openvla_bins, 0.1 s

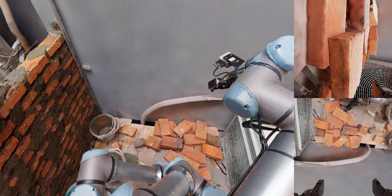R 309 -37 633, 2 19 98, -100 -1 2, 88. L 294 601 1293, 76 -18 62, 19 -85 -49, 88. Camera 1493, -3 -63 -78

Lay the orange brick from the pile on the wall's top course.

128 128 128 128 128 128 255 131 128 131 128 128 128 255
